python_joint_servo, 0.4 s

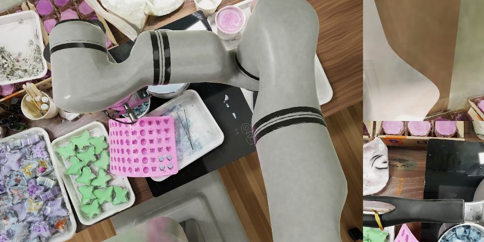R joints 62 94 -121 -95 -112 -102 245, 286 -109 147, 0 0 -100, 8 -100 0, 9. L joints -22 -115 51 72 131 58 -131, 531 322 150, 80 -23 -56, -28 -96 -1, 66. Camera 164 -171 771, 8 -2 -100, -42 -91 -1
right.servo_j([1.074, 1.633, -2.107, -1.651, -1.963, -1.781, 4.274])
right.gripper.move(0.009)
left.servo_j([-0.380, -2.008, 0.885, 1.264, 2.287, 1.018, -2.288])
left.gripper.move(0.066)

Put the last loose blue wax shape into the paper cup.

right.servo_j([1.123, 1.548, -2.000, -1.724, -1.840, -1.896, 4.319])
right.gripper.move(0.025)
